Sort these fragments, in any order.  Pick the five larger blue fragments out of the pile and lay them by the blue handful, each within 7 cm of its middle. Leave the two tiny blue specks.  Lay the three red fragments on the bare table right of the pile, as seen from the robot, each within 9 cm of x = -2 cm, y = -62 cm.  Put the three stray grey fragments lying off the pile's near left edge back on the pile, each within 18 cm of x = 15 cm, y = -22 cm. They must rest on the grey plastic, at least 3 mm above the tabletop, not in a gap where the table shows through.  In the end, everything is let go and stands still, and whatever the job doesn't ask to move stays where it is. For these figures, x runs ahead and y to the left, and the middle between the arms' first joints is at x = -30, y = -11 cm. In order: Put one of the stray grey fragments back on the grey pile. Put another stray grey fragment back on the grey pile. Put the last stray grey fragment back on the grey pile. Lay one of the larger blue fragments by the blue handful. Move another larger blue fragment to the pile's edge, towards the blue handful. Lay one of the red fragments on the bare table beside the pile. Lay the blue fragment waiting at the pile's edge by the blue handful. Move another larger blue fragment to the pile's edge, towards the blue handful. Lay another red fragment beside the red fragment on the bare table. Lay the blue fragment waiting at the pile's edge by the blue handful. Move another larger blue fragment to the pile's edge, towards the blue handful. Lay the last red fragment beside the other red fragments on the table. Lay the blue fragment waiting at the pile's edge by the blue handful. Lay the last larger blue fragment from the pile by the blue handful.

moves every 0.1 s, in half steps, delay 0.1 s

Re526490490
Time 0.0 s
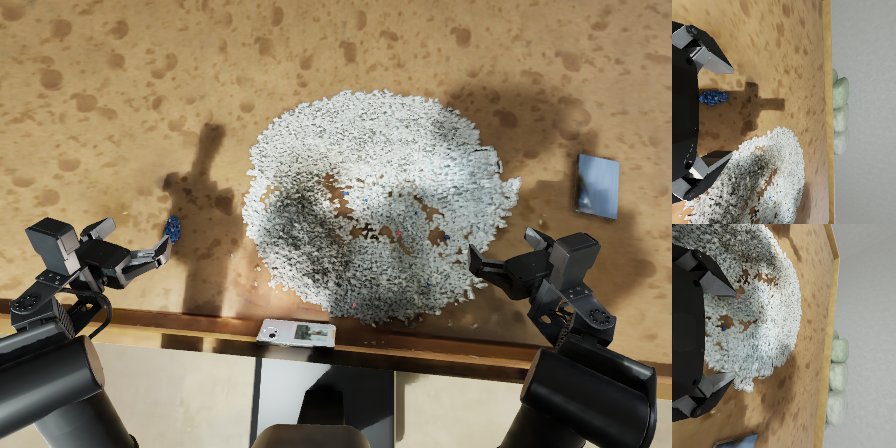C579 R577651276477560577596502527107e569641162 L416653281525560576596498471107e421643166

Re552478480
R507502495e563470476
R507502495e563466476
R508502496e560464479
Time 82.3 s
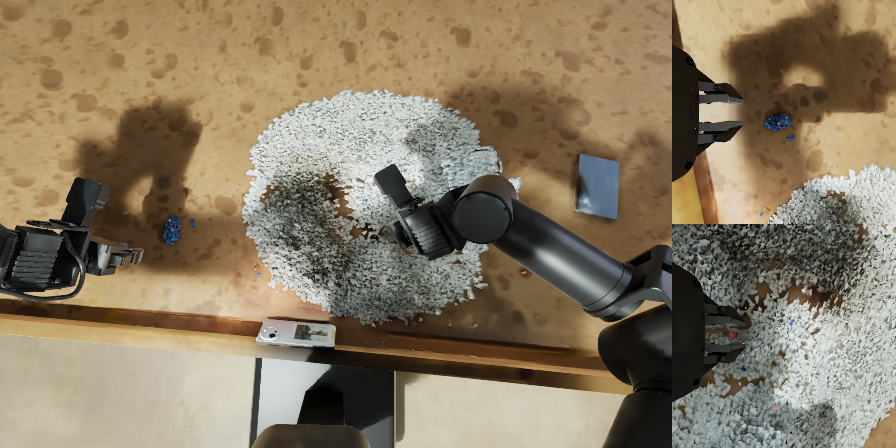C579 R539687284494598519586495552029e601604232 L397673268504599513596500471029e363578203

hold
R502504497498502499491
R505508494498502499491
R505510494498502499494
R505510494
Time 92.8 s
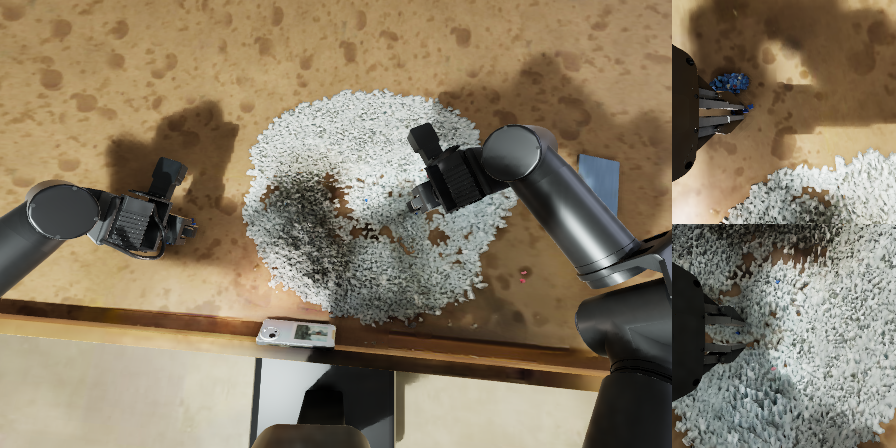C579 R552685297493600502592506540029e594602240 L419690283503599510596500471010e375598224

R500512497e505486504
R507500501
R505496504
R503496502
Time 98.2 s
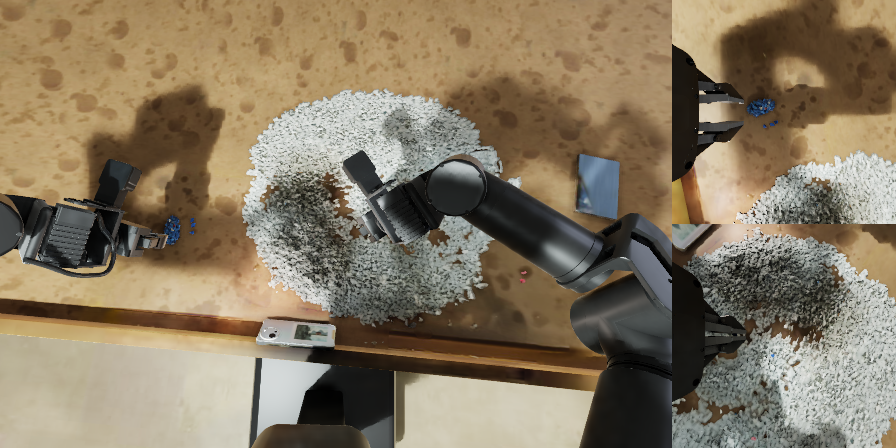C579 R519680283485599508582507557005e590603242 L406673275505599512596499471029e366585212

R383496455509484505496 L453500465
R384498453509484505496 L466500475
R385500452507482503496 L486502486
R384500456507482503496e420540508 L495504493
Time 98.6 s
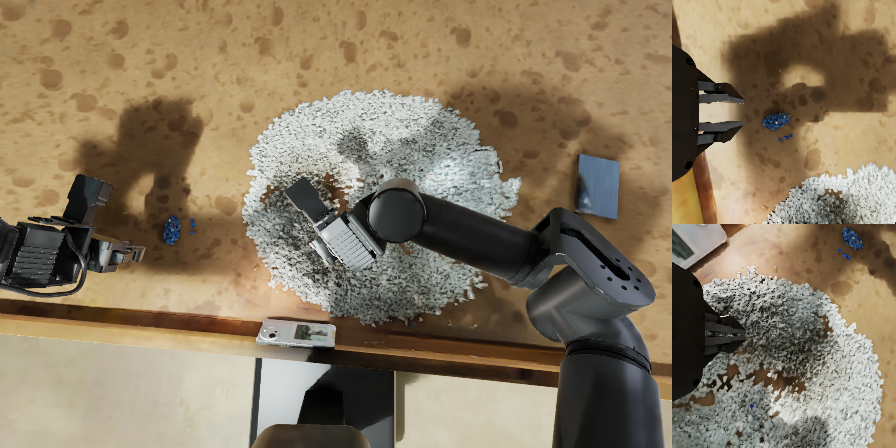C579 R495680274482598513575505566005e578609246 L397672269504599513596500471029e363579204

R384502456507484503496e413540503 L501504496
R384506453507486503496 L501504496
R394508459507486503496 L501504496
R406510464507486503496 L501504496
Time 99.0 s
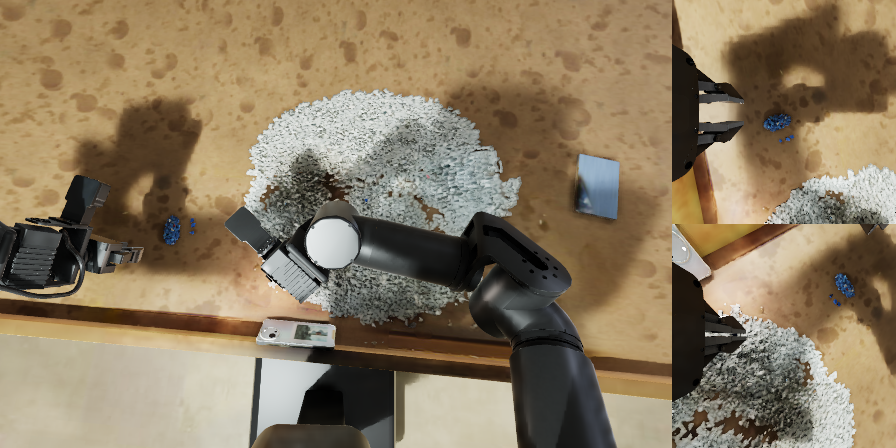C579 R472681265478596516567502575004e561615247 L397672269504599513596500472029e363578203

R429518474506490502496 L501504496
R445526479504492501496
R473528492503494500496
R491526498
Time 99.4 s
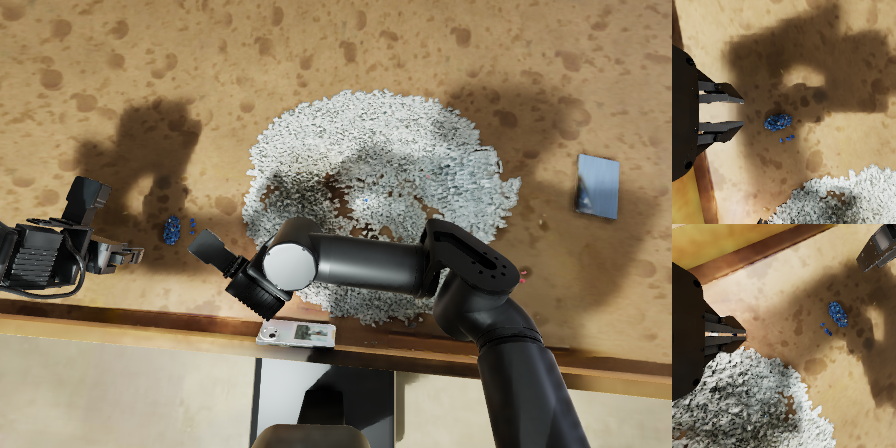C579 R458685259476595518561500579004e550617246 L397673269504599512596500472029e363578203

R502514504
R502504501
hold
R500498503
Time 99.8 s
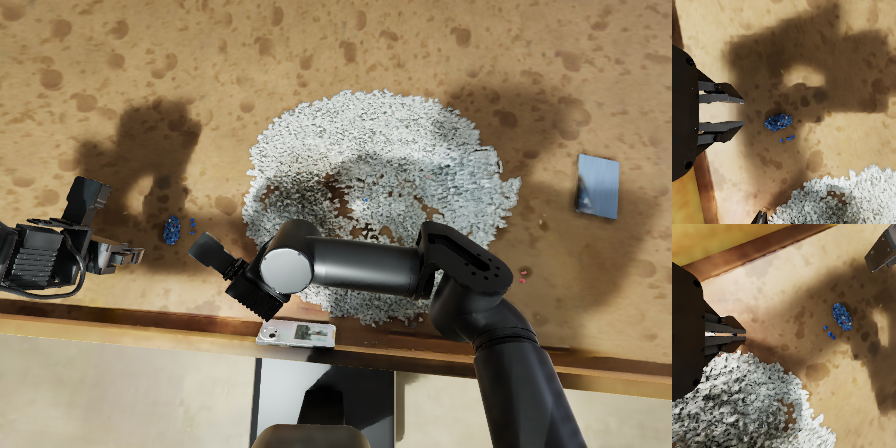C579 R457688259476595518560500580004e549618245 L397673268504599512596500472029e363578203

R499498504
R499498504
R502498504
R502498504
R502498504
R502498504
R502498504
R502498504
R502498504
R502500504
R500500503
R500498503
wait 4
R500500503502498501515
R500500503502498501515
R502500501500500500511
hold
hold
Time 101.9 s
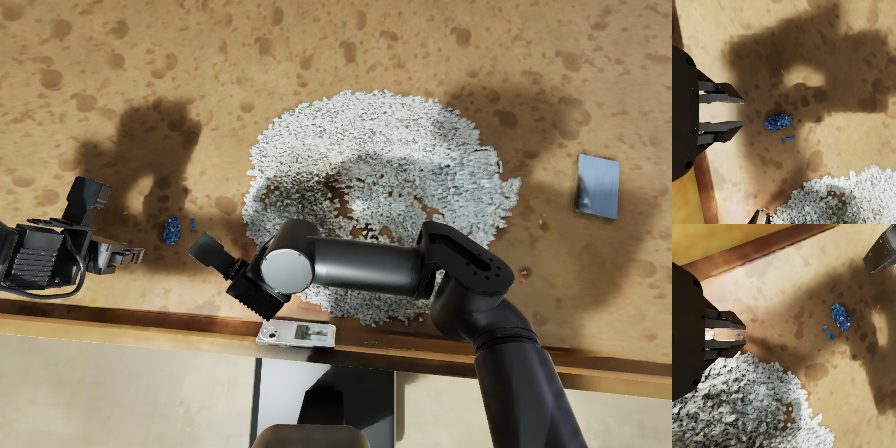C579 R457688259475595518560500580017e549618246 L397673268504599512596500471029e363578203

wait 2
R506488505498502499500
R514476508498504499500
R542474531498508499512
R569480545497512498512
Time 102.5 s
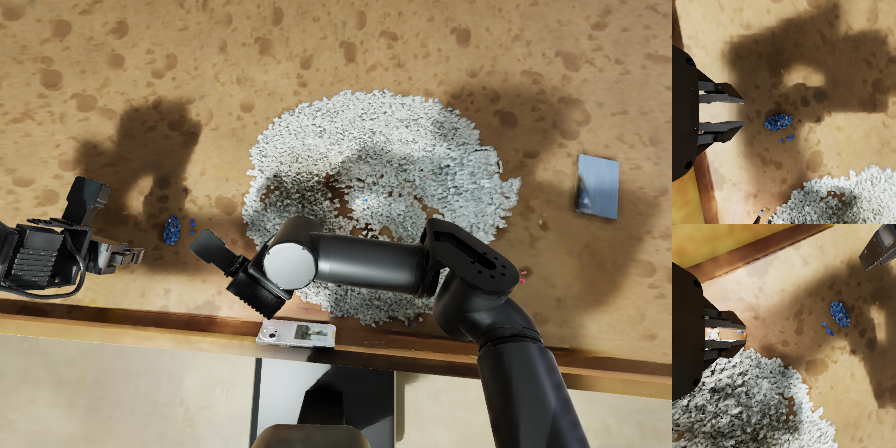C579 R460685261476596517561501579020e551617246 L397673268504599512596500471029e363578203

R592486564497516495507
R600490567497516495500
R605492571497516495500
R604494568494516495500
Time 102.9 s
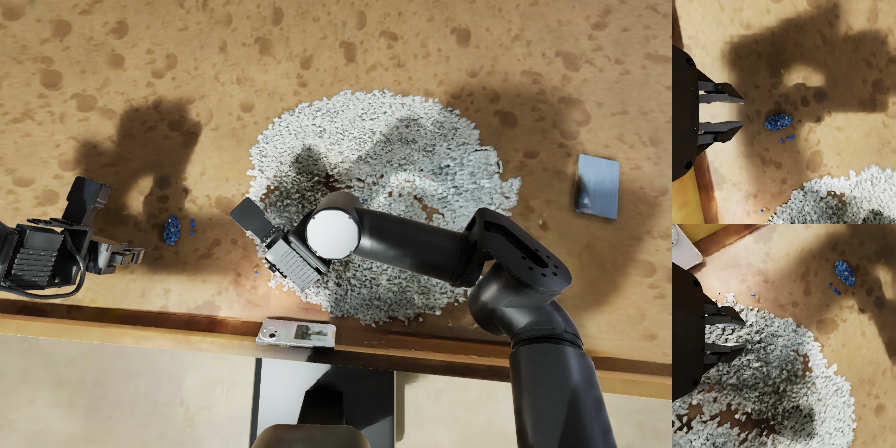C579 R479683272481597516569501572029e564613248 L397673268504599512596500471029e363578203

R605496571494516495500
R606496572497518495500
R606496572497518495500e539482496
R607498571495516493500e532482498
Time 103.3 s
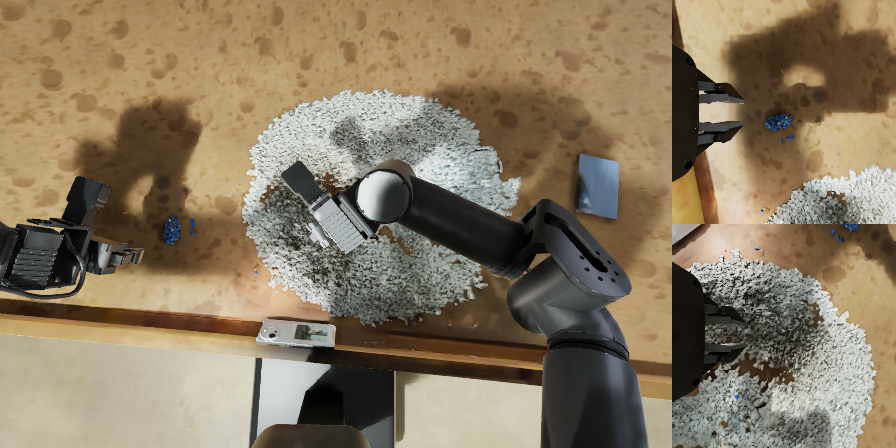C579 R500682286487598514577502564029e575607248 L397673268504599512596500471029e363578203

R606500569494518495500
R606498569494518495500
R607498571497518495500
R605498571497518495500
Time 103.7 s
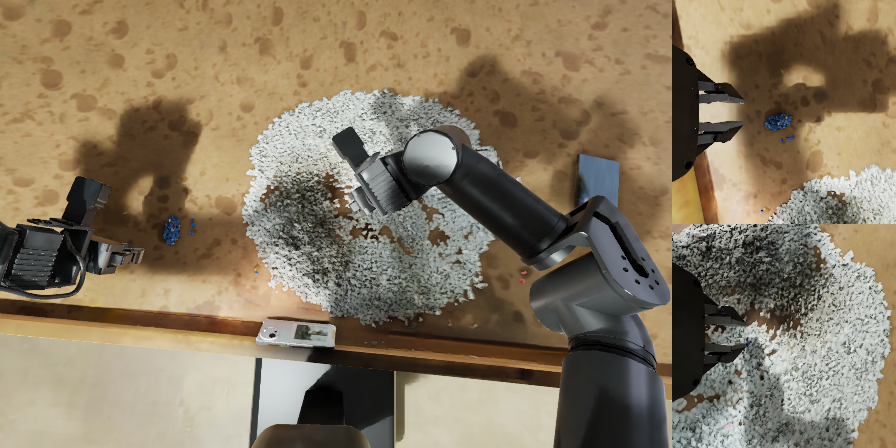C579 R522682300491599510584502554029e580603248 L397673268504599512596500471029e363578203

R606500566495518493500
R606500566495516493500
R595500561495514493500
R587500554497514495500
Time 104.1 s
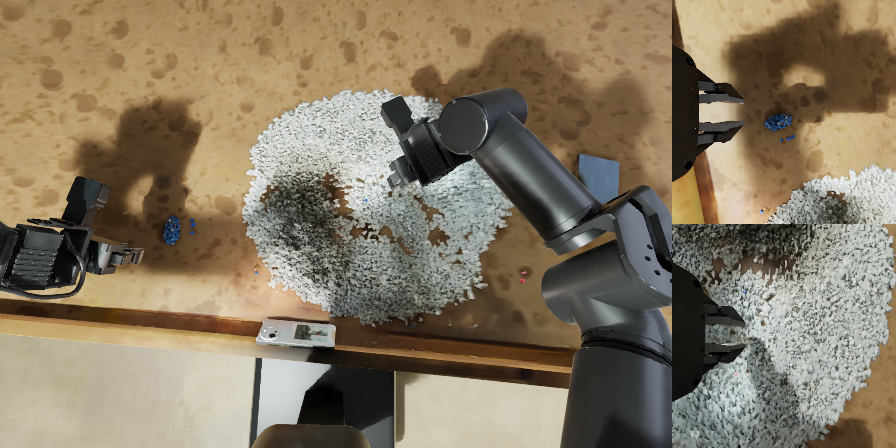C579 R544683313496600507590501544029e579596251 L397673268504599512596500471029e363578203

R570506541497510495500
R560510530497508495500
R533514513500506497500
R520516501500504497500
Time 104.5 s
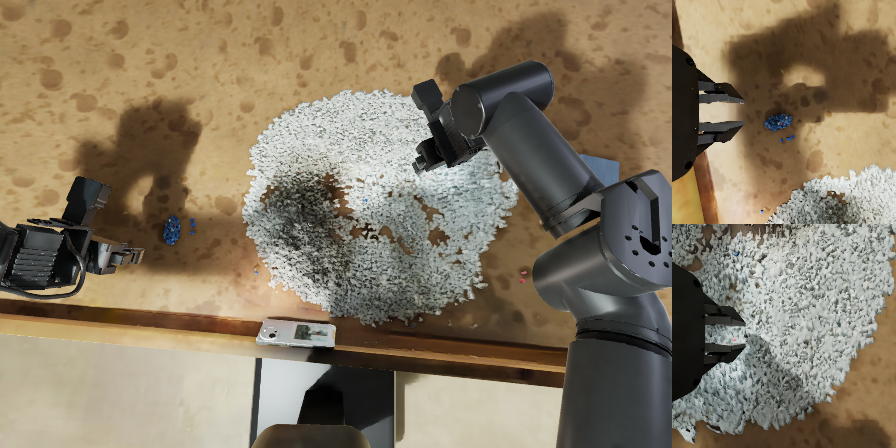C579 R558685320499600505593499537029e574592255 L397673268504599512596500471029e363578203

R507514495e497498500
R502508497
hold
hold
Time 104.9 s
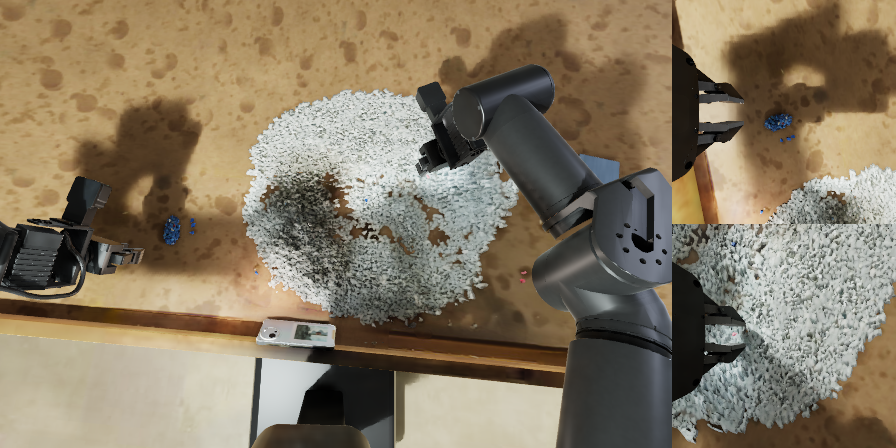C579 R560687320500600504593499536029e574592255 L397673268504599512596500471029e363578203

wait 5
R500504497500502500491
R499508494500502500491
R499512492500500500494
R500514490
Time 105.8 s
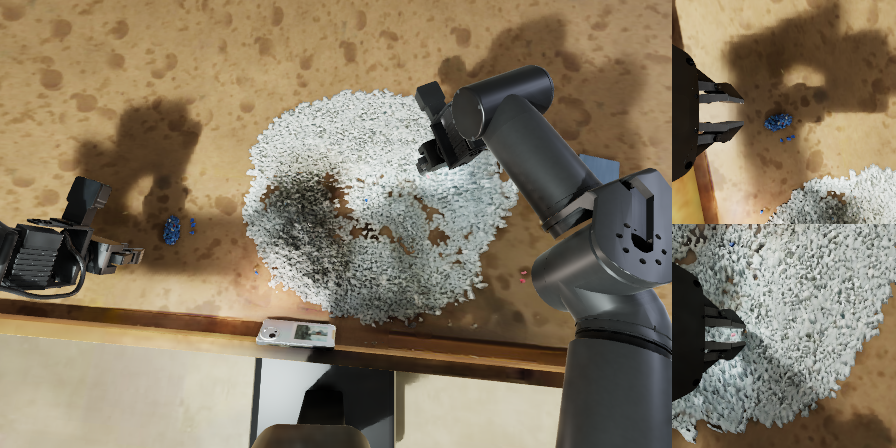C579 R559687320500600505593498535021e574592255 L397673268504599512596500471029e363578203

R500510490
R502510491
R502510494
R502510494
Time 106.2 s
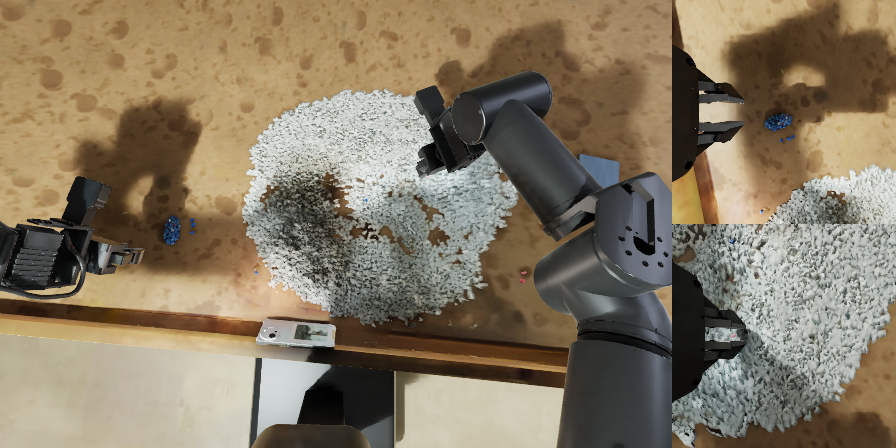C579 R559688319500600505593498536020e575593254 L397673268504599512596500471029e363578203

R503510493
R503510493
R503510493
R501510493
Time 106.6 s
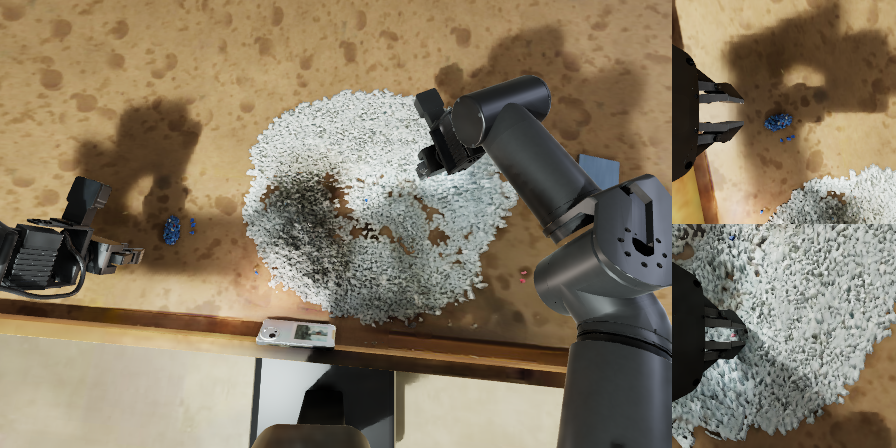C579 R560690318500600505593498536020e575594254 L397673268504599512596500471029e363578203

R502512491
R500500500
hold
hold
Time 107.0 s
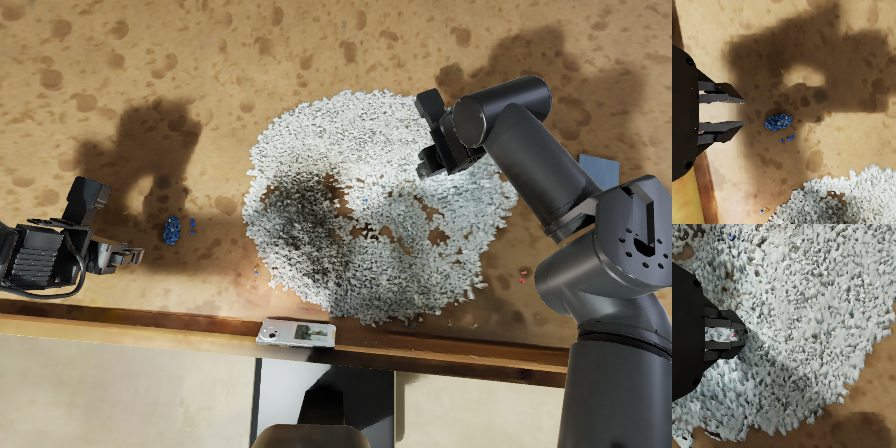C579 R560690319500600505594499535020e576594254 L397673268504599512596500471029e363578203

hold
hold
R501504498
hold
hold
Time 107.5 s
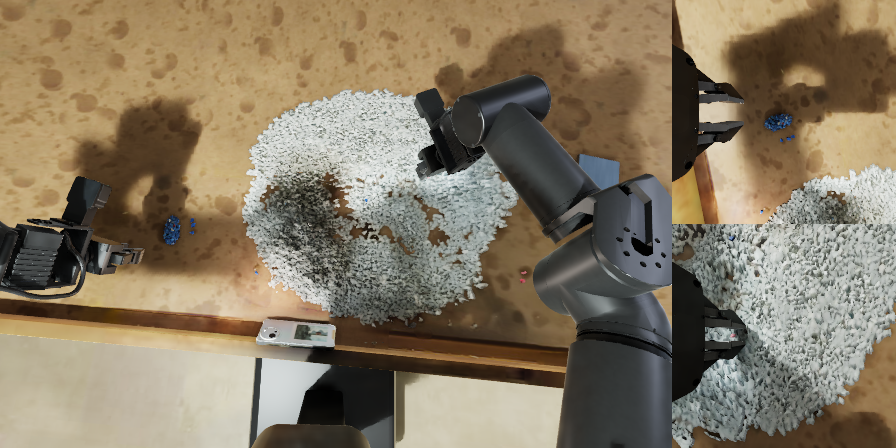C579 R560690319500600504593499536020e575594254 L397673268504599512596500471029e363578203

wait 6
R501502498499500504500
R501504498498500509500
R501504498498500506480
R501504498499500502480
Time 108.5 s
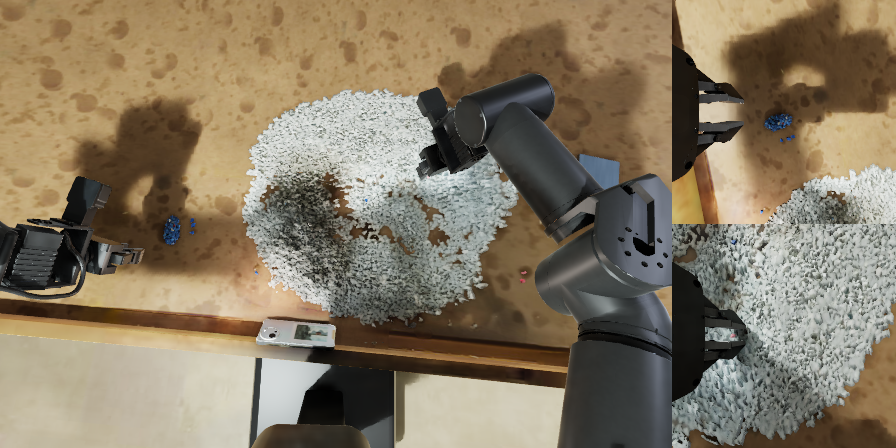C579 R560689319496600504593502536015e575593254 L397673268504599512596500471029e363578203

R495504496499500502490
R495502496499500502495
R495502496499500502495
R495502496499500502495
R495502496
R495502496
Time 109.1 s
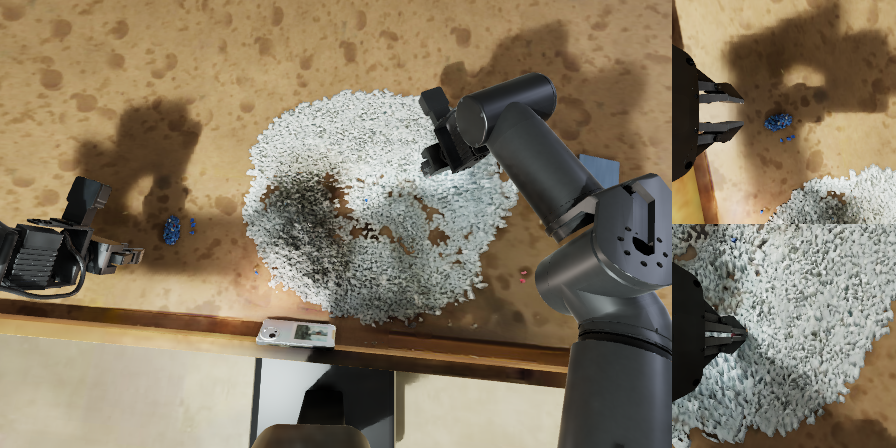C579 R560689319496600504594502535006e575593254 L397673268504599512596500471029e363578203

R498502499
R498502499
hold
hold
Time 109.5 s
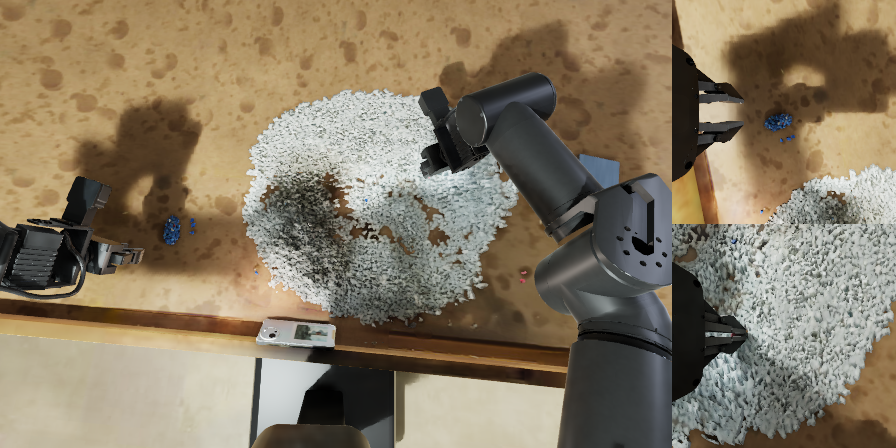C579 R560689319496600503594503535006e576593254 L397673268504599512596500471029e363579204

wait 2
R501488496 L506514499502504501500
R502472494500502500495 L513530500500508500500
R524462473503506500495 L553532491497514500500
R543460453504508501495 L583524492496518502500
R567476423502510501495 L614516489494524501500
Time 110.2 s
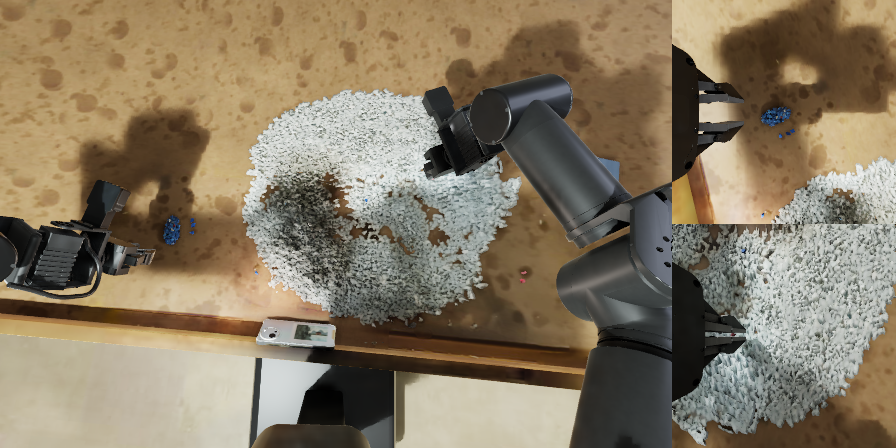C579 R562684314497600504594502533006e584592250 L403677268503599512594501465029e365583207

R572488409502510501495 L624510492496526502500
R579496402503512500495 L631506492496528499500
R577498403503512500495 L631504492496528499500
R579500402501510498495 L629504493496526502500e563570571
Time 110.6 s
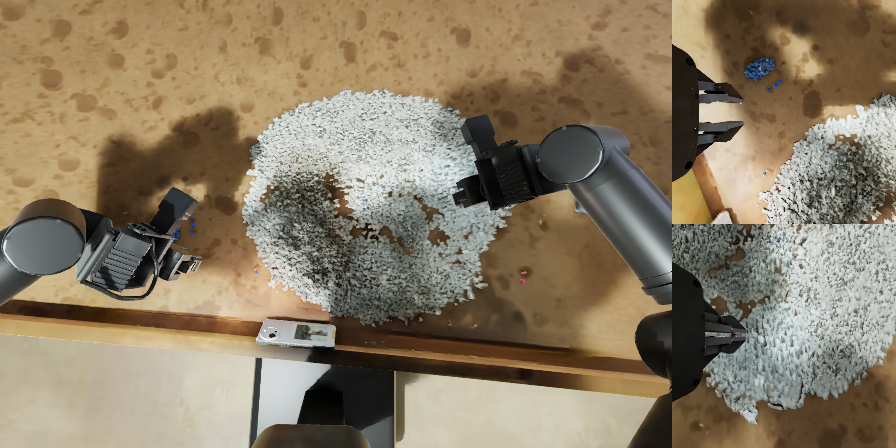C579 R577681297497600507597502526006e606592233 L428680266503600507586501449029e372594219

R579500402501510498495 L630506491496526502500e575566573
R576502402501512498495 L624510489496524499500
R577504400501512498495 L608512489496524502500
R576504402501510498495 L577522487498520503500
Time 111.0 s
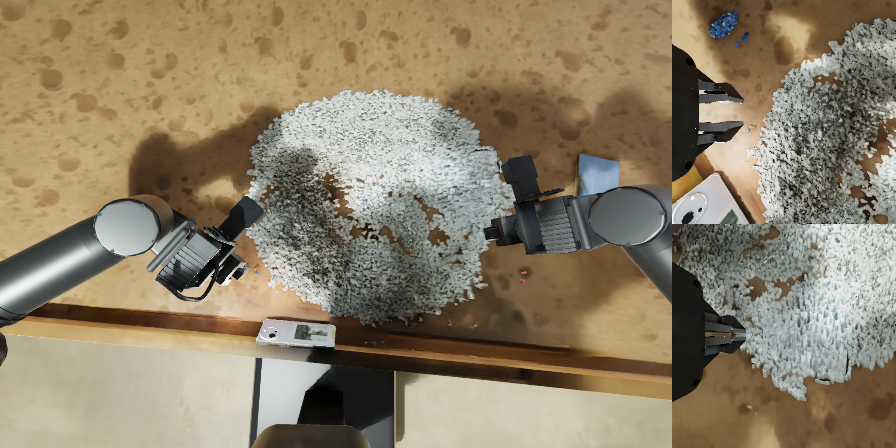C579 R592681277498600508598501518006e620587212 L452681263503600504575501434029e385606233

R579506402501512498495 L552532483497516500500
R569510407500510500495 L517530485497510500500
R564512413500508497495 L498526486497506500500
R548520433500508497495 L494514495
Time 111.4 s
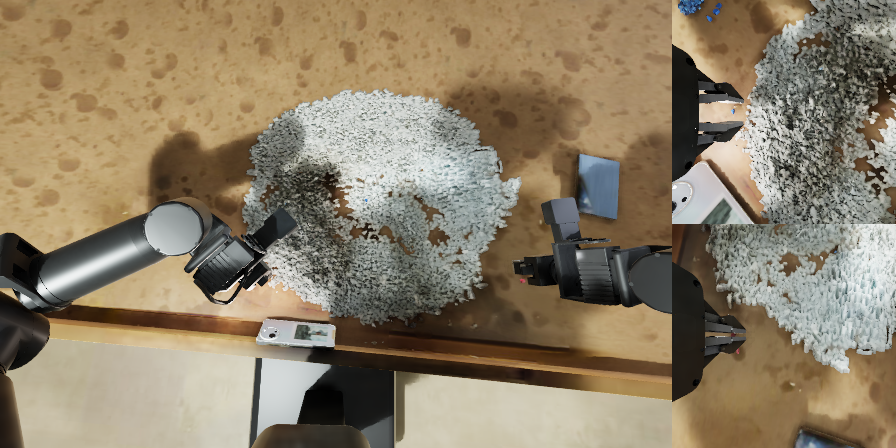C579 R607682260498599510599501511006e626578195 L461687261502600502568500427029e393610238

R537528448498508499495 L498504499e497486507
R518528471 Le497482510
R508524486 L493498505
R502514497 L496498502
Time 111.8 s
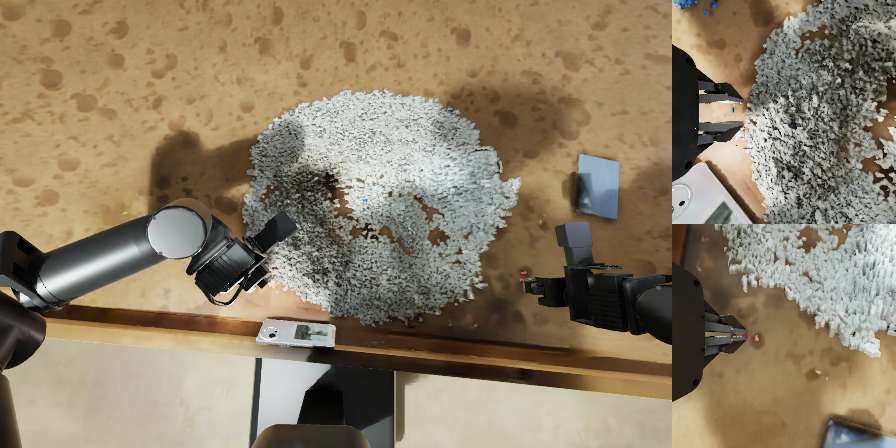C579 R613687251499599510600500507006e627575189 L461688260502600501568499427029e393609238

R501506498
hold
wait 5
L497504500502500501491
L493506499502500501491
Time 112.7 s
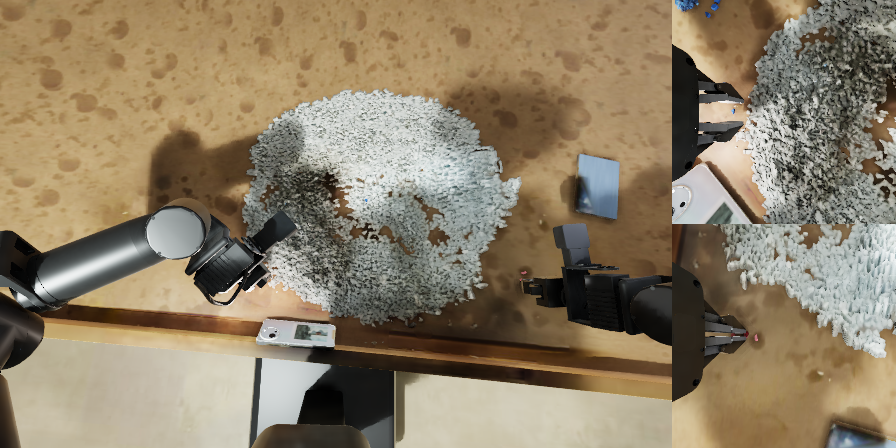C579 R613688251499599510600500507006e627575190 L461688260502600502568500427028e392609238

L493508497499500502493
L491510495
L493510497
L494508495
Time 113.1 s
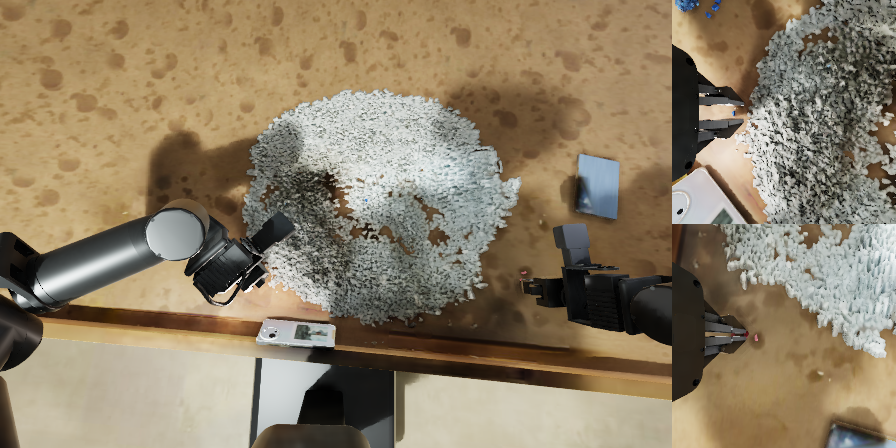C579 R613688251499599510600500507006e627575190 L459689260501600502568501426021e392609238

L495508496e498490503
L498506496e496490505
L496504499
L496506499
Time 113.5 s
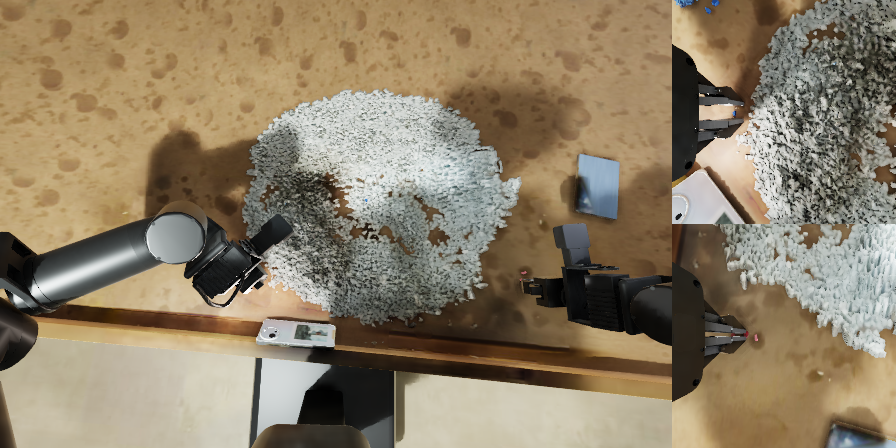C579 R613688251499599510600500507006e627575190 L458691259501600502568500427021e391608238

L497508498
L500500500
hold
hold
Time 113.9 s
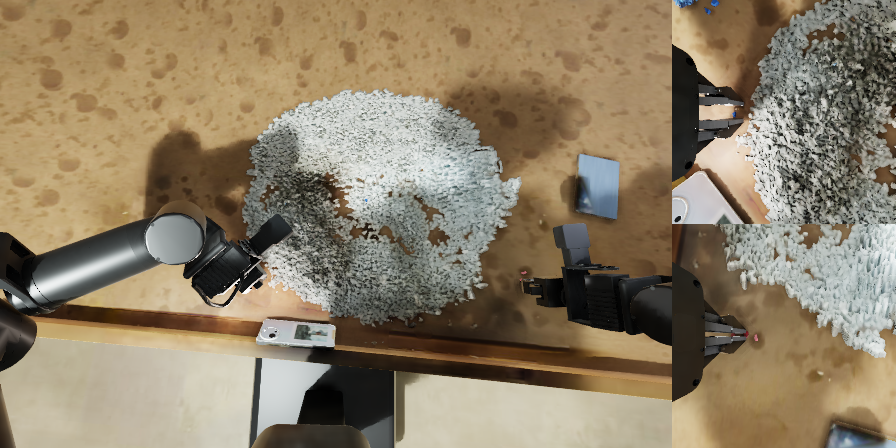C579 R613688251499599510600500507006e627575190 L458691259501600502568500427021e391608237

hold
L500502500500500500479
L500502500500500500479
L499502502500500500489
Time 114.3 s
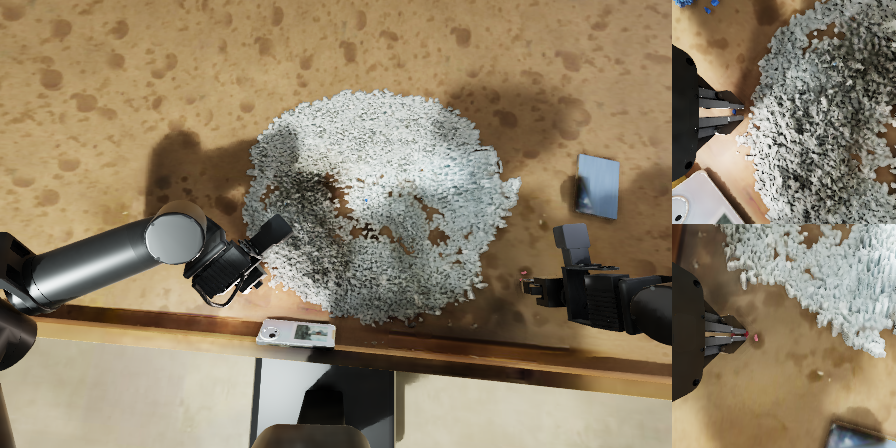C579 R613688251499599510600500507006e627575190 L458691259501600502568500427010e391608238

L500502500500500500492
L500502500500500500492
L500502500500500500492
R500500500500500500514 L495484503503494500492
R500500500500500500513 L491468505503488500492
R493486502500498500510 L456464526504480498492
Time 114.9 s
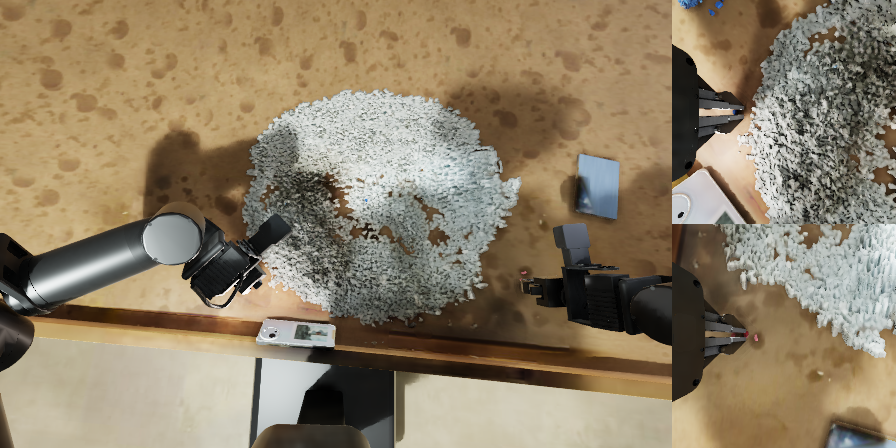C579 R613688251499599510600500507012e627575190 L457689259501600502570500428009e389607236

R487472507500496500500 L423468548505472497492
R453472529500490500512 L393480563507464498492
R426476548501486498512 L382490567507460498492
R396484563502482501508 L384498561507462498492
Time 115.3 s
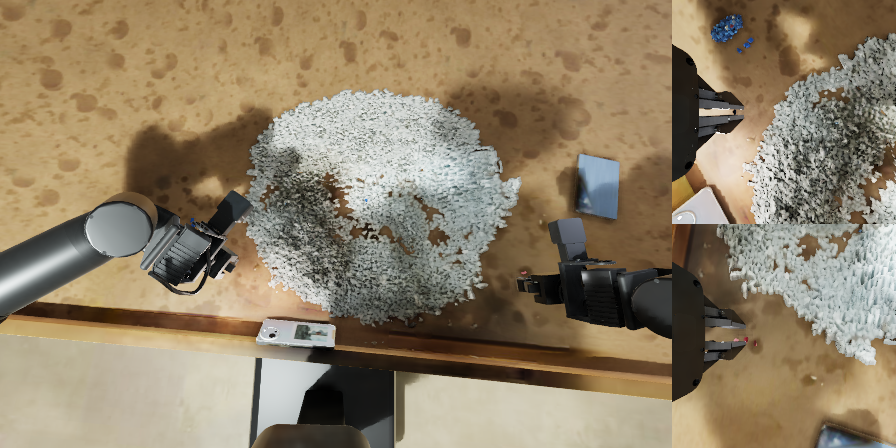C579 R608684254501600509599499511025e626577192 L442684268503600505583500444009e380600230

R389488568500480500500 L394502556504464498492
R384492571500478500500 L415510542504470498492
R386492573500478500500 L432518538506476499492e489504478
R387494571499480502500 L462524518501484498492e498514486
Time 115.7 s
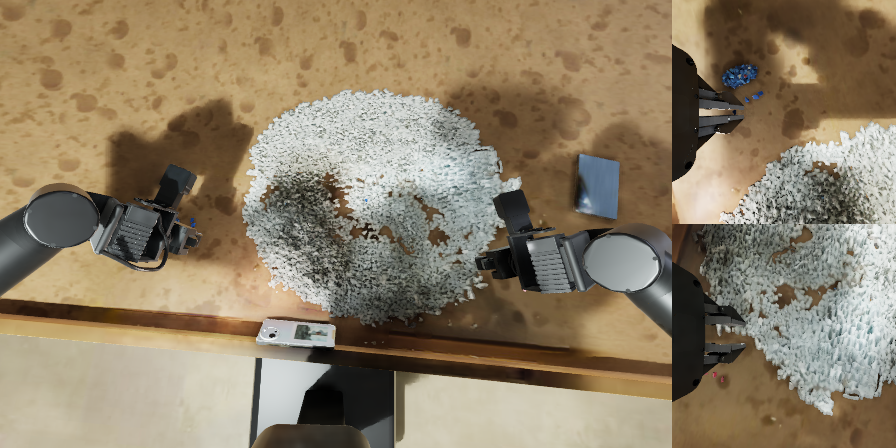C579 R586683266500600508597498525030e622586207 L422685279503599510594501465009e374596224

R387494571499480502500e442560589 L486528504500488497492
R388496569500480500500e432558589 L500518500
R382500564499480502500 L500504500
R386500563498480499500
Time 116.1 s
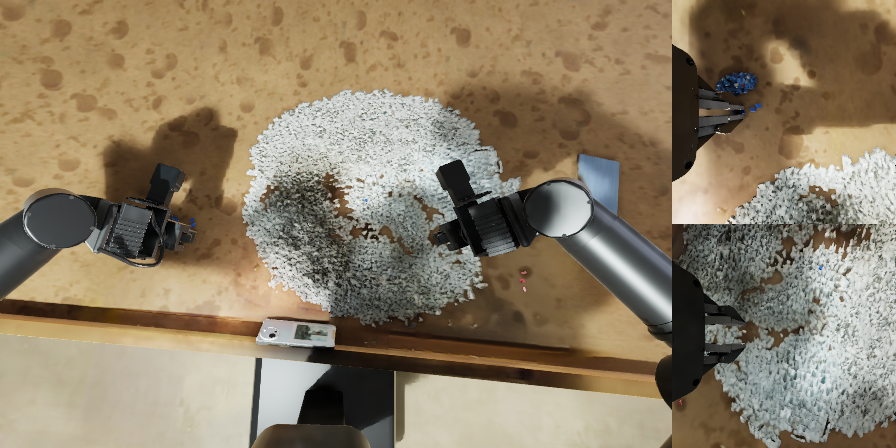C579 R563682280500600507592498538030e610597226 L419690280503599510596500471009e374598222

R387496568498480499500
R388496567498480499500
R388496569498480499500
R397498561498482499500
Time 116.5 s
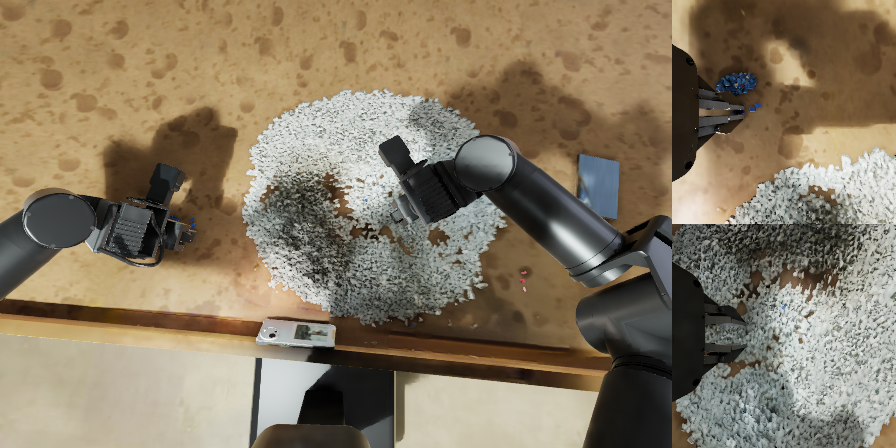C579 R541683293500600505586498551030e590601243 L419689280503599510596500471009e374598222

R404498556501484498500
R424504544501486498500
R437506534498488499500e420466536
R468512518498492499500e454470522
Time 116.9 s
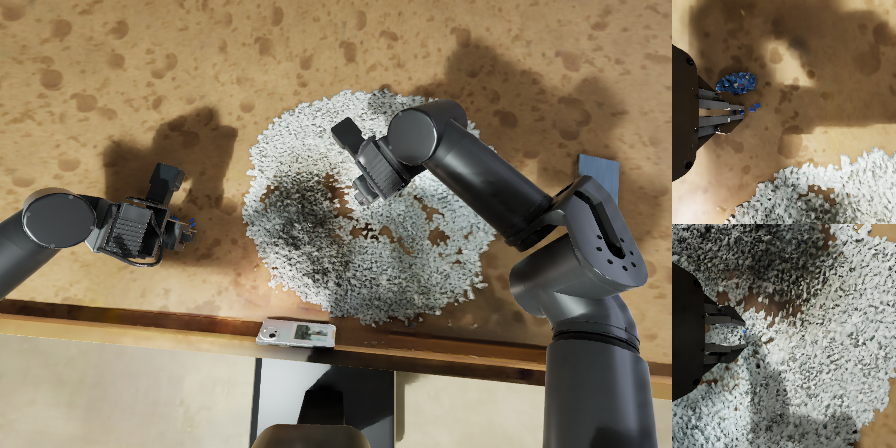C579 R522685303499600503580499560030e570599254 L419689280503599510596500471009e374598222

R495512509504494495500
R507510501
R501504498
hold
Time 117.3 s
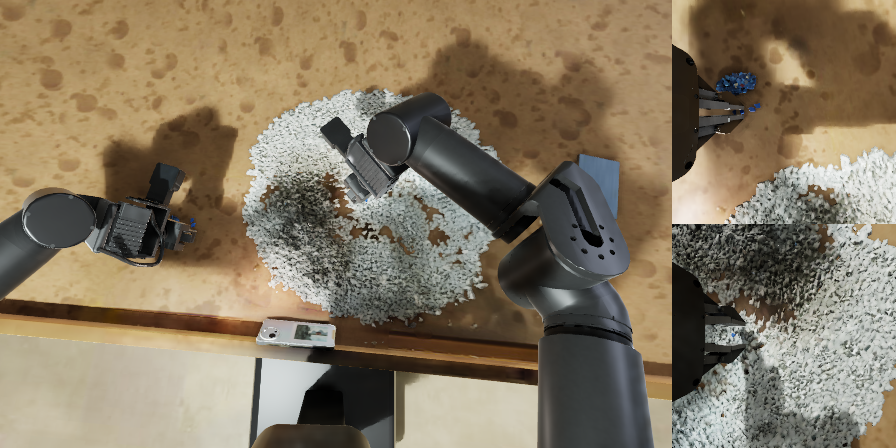C579 R520687305500600504578497562030e565596256 L419689280503599510596500471009e374598222

hold
R501504496498498499490
R504506495498498499490
R505506494498498499494
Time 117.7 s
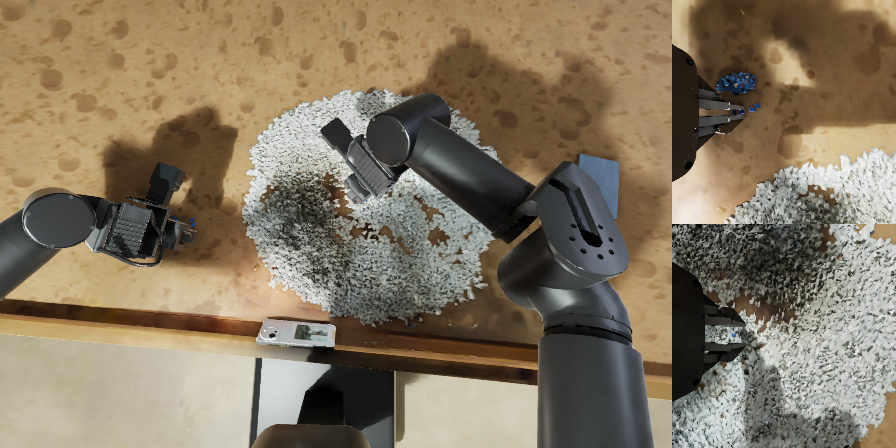C579 R520687304501600504578497562024e565596256 L419689280503599510596500471009e374598222

R505508494
R506508492e506488502
R505508494e507486503
R510502500
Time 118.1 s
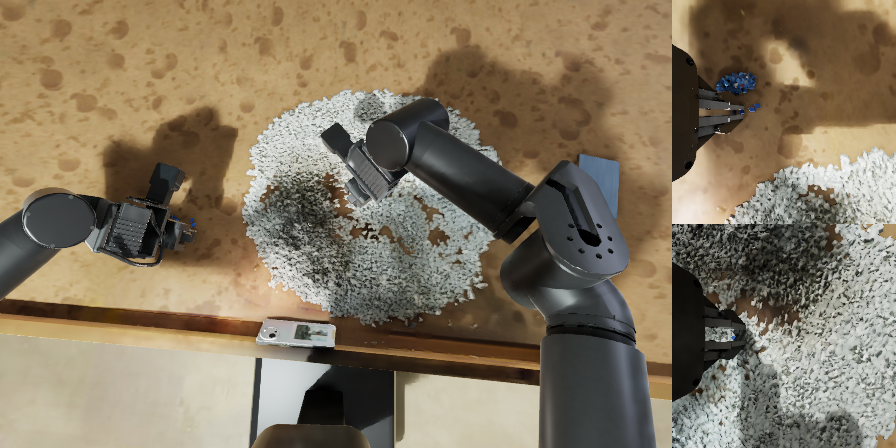C579 R520689303500600503578498563021e566596256 L419689280503599510596500471009e374598222

R507502501
R507504498
R500500500
hold
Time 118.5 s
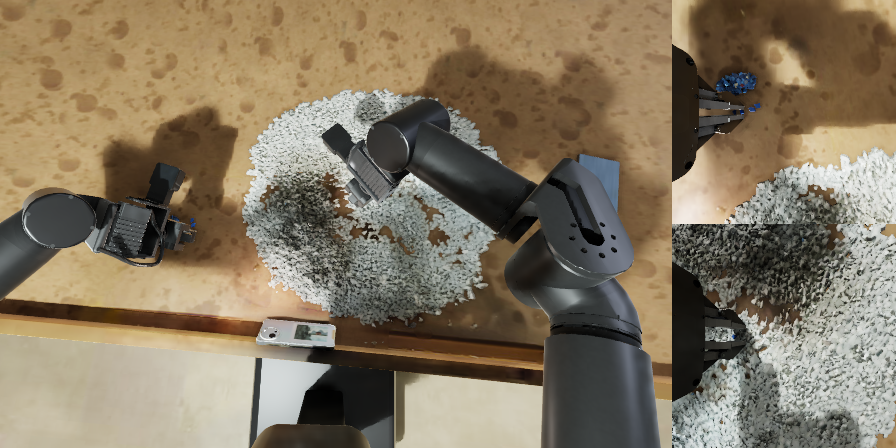C579 R521689303501600503578498563021e566595256 L419689280503599510596500471009e374598222

hold
hold
hold
R503502500
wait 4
R501502498502500497500
R501502498506500492500
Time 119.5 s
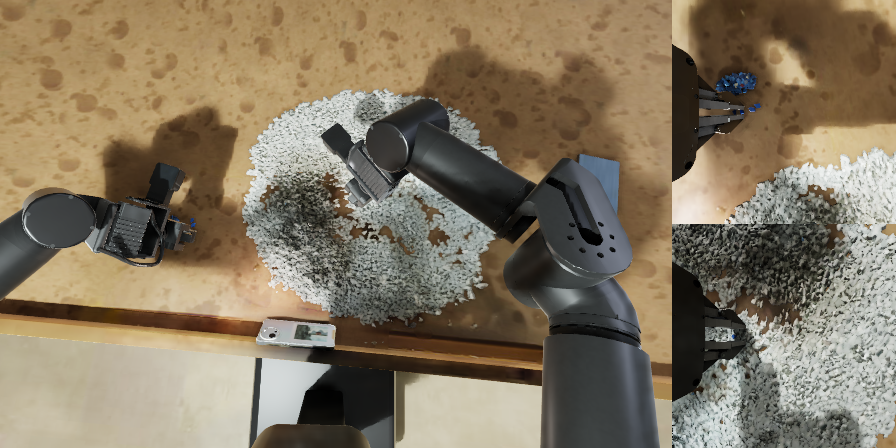C579 R521689303502600504578496563021e566595256 L419689280503599510596500471009e374598222

R497504498504500495479
R497502498500500500479
R495502496499500502490
R497502498499500502494
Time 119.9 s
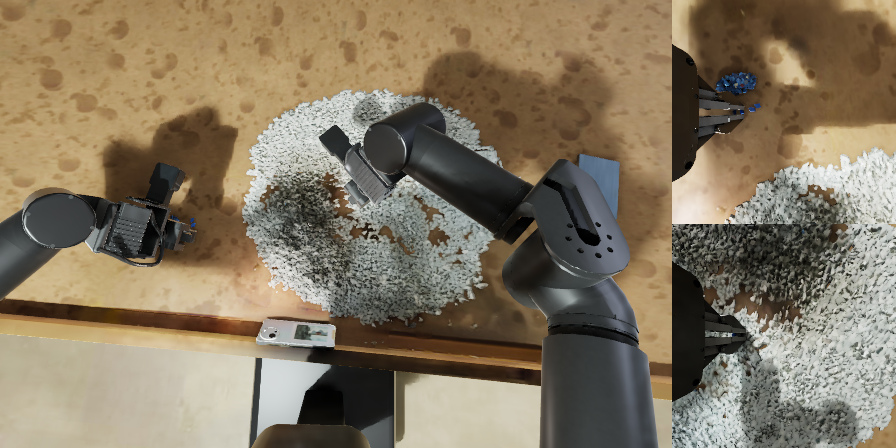C579 R521689303505600506577492563007e566595256 L419689280503599510596500471009e374598222

R498502496499500502494
R500502497500500500494
hold
hold
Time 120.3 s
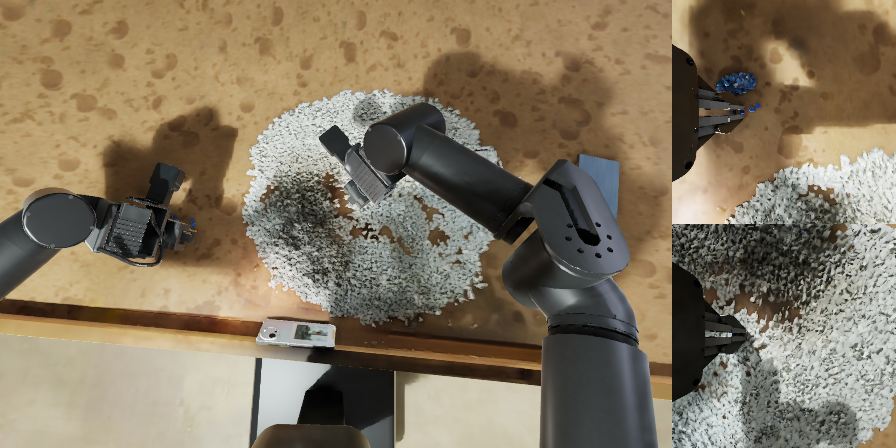C579 R521689303505600506577492563007e566595256 L419689280503599510596500471009e374598222

hold
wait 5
R495486496500498503494 L500500500500500500514
R494470495502496504494 L500500500500500500511
R467462481503494505494 L500484500500500500508
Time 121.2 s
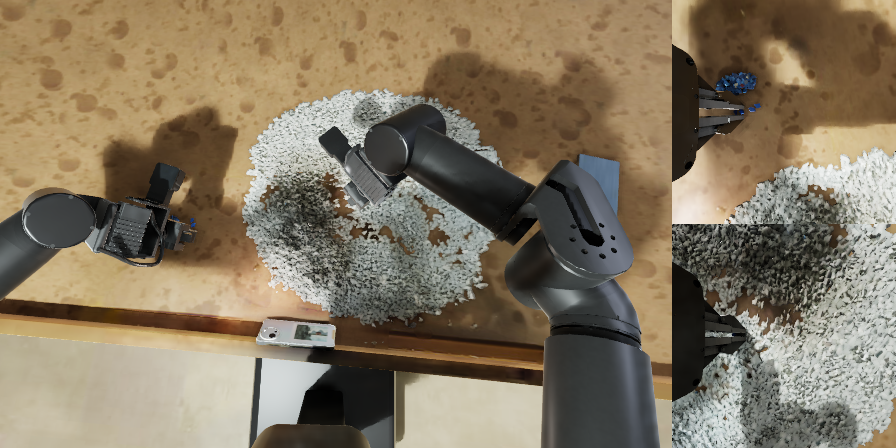C579 R521688302504600506577493564007e567595256 L419689280503599510596500471013e374597222

R438458466505492509494 L500466500
R410472446506490512494 L485434496503502500512
R403486435507490511494 L470412489504502501512
R397494428506488512494 L435432476506500502508
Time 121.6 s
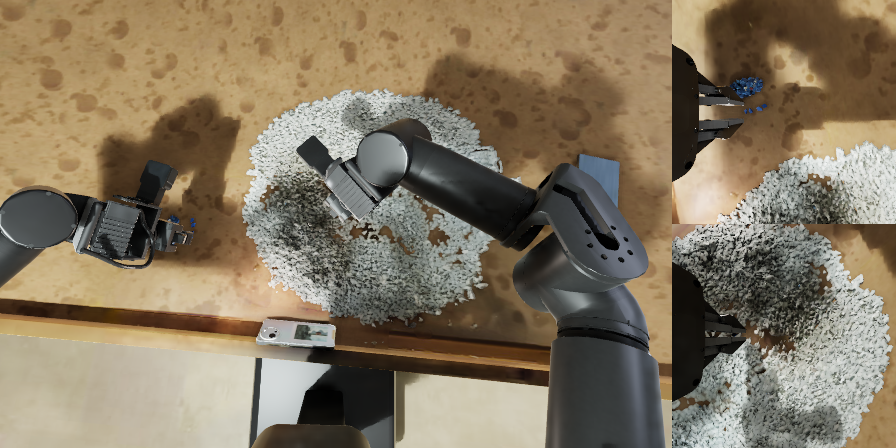C579 R508682294498599510574495567007e569597255 L417680278504599510596499471024e371593219

R395494426504488514494 L413462461
R395496426506488512494 L414484454
R394498428506488512494 L430494459502498501500
R393500425504486511494 L456498472
